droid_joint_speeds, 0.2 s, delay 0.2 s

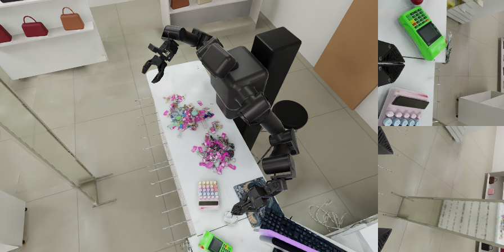R joints 28 -47 -64 -146 -101 75 -18, 370 -342 238, 77 21 -61, 24 -97 -2, 103. L joints 32 14 68 -139 3 60 -66, 243 546 125, 75 -2 -66, -4 -100 -3, 2. Camera 543 694 1226, -23 -51 -83, -91 41 0

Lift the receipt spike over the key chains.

[0.00, 0.00, 0.00, 0.00, 0.00, 0.00, 0.00, 0.00, 0.00, 0.05, 0.06, -0.08, 0.02, 0.14, -0.04, 1.00]
